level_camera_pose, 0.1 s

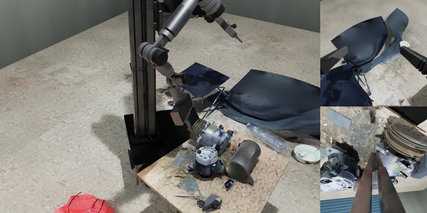R 156 1120 1434, 36 93 -1, 39 -14 91, 0. L 540 996 2292, 71 68 16, 20 3 -98, 92. Base. Camera 1281, 0 56 83, 100 0 0
R539780608536593499539486591000 L635749823571568516520503402092 B500500500

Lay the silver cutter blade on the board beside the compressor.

R545774616539592499548480585000
